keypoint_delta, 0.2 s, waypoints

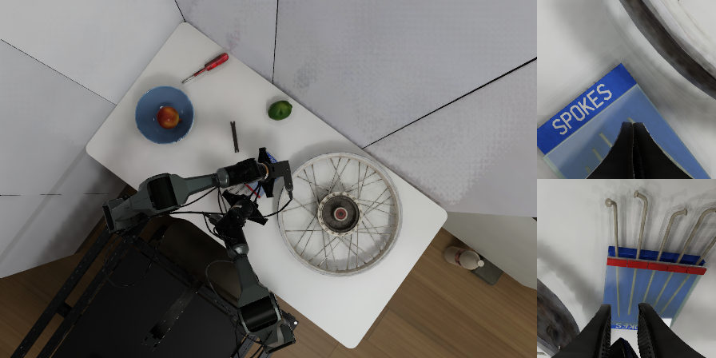R -54 1270 -9, 23 93 29, -81 1 59, 15. L 21 1307 87, 31 95 5, 15 0 -99, 0. Camera 1371, 0 100 5, 100 0 0

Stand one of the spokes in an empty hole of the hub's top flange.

R499518498498500501505501496 L500505499500499500500499500
